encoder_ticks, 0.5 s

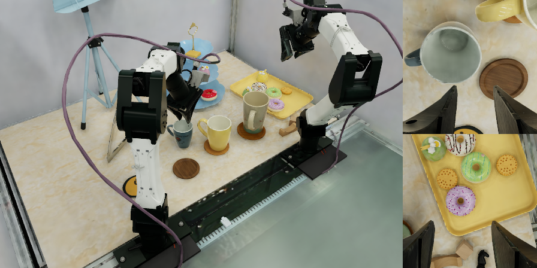R joints -31 54 66 -57 -12 -12, 228 -406 244, 68 -18 -71, -25 -97 0, 52. L joints -43 100 89 -61 16 29, 255 32 143, 3 -41 -91, -96 -25 9, 33. Camera -439 467 797, 61 -44 -66, -59 -81 0
1698,2664,2797,1398,1916,1917,52,1560,3191,3063,1359,2232,2375,33

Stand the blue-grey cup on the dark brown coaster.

1698,2664,2797,1398,1916,1917,52,1543,3208,3012,1441,2224,2355,34
